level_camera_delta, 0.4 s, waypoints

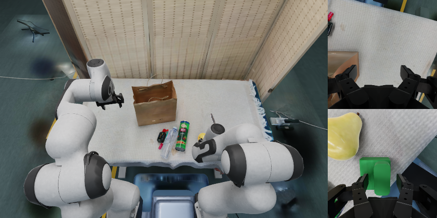R 274 1147 420, 0 100 0, 60 0 -80, 52. L -278 875 583, 0 100 -1, -98 -1 -18, 79. Camera 1205, 1 84 55, 100 -1 0

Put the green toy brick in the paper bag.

R500501501500499500448 L500500500
